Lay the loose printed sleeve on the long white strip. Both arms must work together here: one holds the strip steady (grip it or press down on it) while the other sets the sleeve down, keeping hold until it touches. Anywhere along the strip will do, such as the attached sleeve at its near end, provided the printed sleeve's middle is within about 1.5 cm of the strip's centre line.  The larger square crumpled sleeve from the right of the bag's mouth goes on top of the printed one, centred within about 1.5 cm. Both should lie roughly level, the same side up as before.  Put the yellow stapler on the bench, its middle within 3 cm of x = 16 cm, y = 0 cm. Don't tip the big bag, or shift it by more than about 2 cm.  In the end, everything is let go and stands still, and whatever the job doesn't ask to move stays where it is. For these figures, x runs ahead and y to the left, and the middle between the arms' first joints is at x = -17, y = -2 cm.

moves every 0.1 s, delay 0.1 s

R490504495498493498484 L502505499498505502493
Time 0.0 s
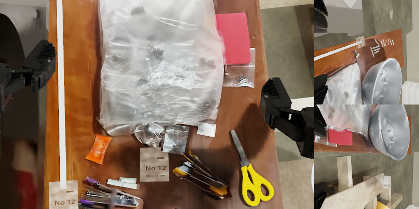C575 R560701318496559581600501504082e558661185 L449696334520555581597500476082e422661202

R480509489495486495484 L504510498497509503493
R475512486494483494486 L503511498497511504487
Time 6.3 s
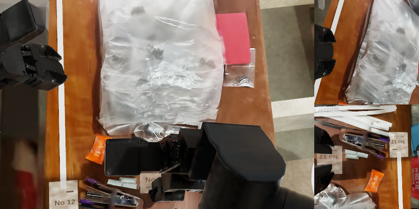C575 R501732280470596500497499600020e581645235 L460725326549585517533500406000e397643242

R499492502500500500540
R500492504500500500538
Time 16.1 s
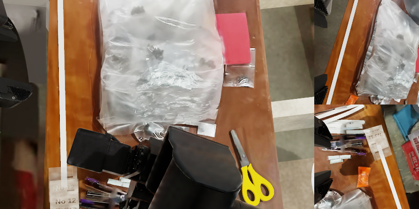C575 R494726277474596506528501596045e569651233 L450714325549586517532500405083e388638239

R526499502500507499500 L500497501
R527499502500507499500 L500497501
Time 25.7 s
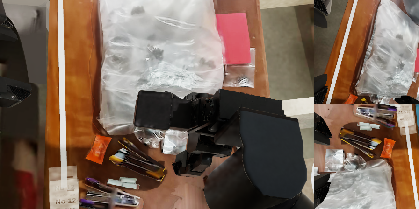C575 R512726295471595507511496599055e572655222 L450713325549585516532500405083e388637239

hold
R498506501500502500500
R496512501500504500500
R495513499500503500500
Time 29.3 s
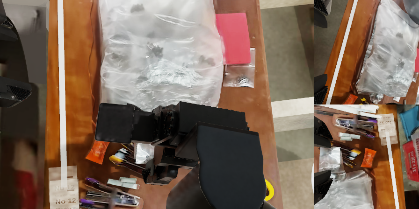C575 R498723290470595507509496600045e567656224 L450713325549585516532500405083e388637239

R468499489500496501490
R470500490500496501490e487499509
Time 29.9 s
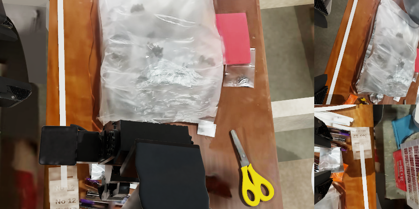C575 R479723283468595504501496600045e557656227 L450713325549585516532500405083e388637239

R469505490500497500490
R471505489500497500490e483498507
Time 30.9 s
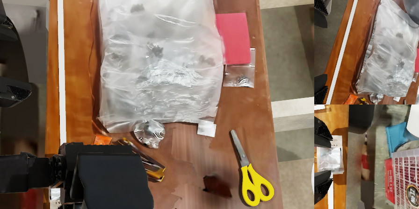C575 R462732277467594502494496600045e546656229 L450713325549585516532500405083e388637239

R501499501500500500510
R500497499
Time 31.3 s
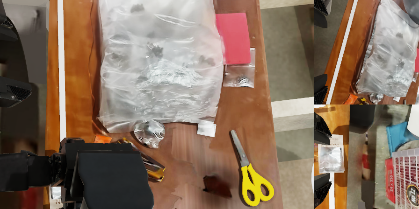C575 R463731277467594502494496600055e547656230 L450713325549585516532500405083e388637239

R504481501e510494512
R509480501e514493513
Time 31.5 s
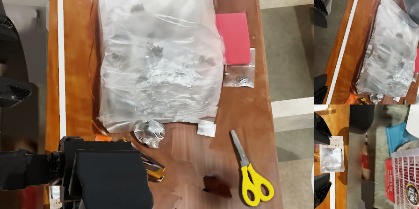C575 R463728276467594501494497600055e548655231 L450713325549585516532500405083e388637239

R514478504501499499527
R514475502501499500527
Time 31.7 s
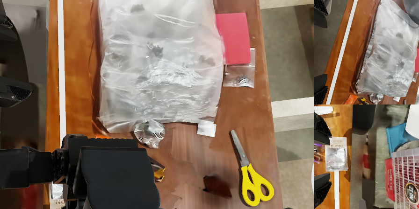C575 R465724277467594501494496600058e551654234 L450713325549585516532500405083e388637239

R515475502501500500522
R516476501501500500510
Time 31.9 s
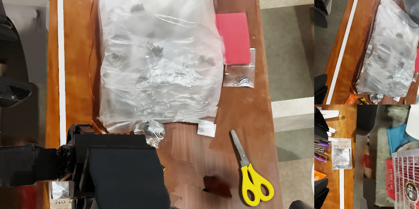C575 R469719277467595502494496600076e554652236 L450713325549585516532500405083e388637239

R509486501
R503495501
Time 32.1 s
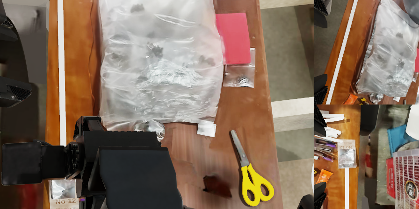C575 R471715278468595502494496600083e557651237 L450713325549585516532500405083e388637239

hold
hold
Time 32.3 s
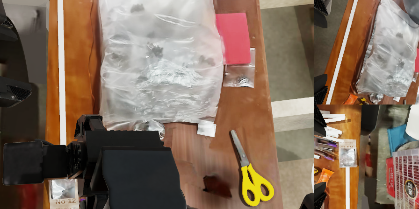C575 R472714278467594502493495600083e558651237 L450713325549585516532500405083e388637239

hold
hold
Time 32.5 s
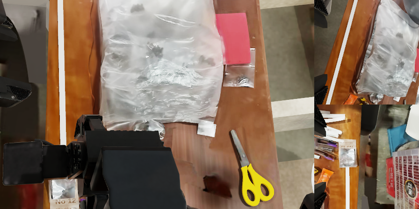C575 R472714278467594502493495600083e558651237 L450713325549585516532500405083e388637239

hold
hold
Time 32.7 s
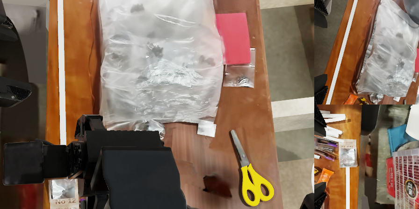C575 R472714278467595502493495600083e558651237 L450713325549585516532500405083e388637239

hold
hold
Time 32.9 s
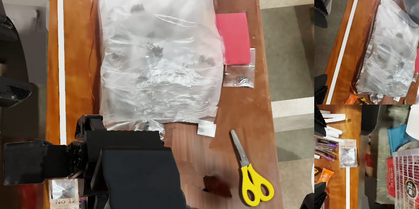C575 R472714278467595502493495600083e558651237 L450713325549585516532500405083e388637239

hold
hold
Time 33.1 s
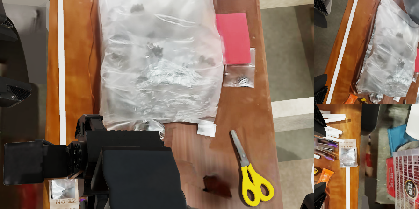C575 R472714278467595502493495600083e558651237 L450713325549585516532500405083e388637239

hold
hold
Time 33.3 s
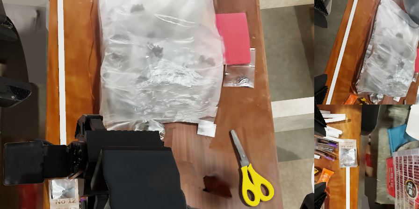C575 R472714278467595502493495600083e558651237 L450713325549585516532500405083e388637239

done
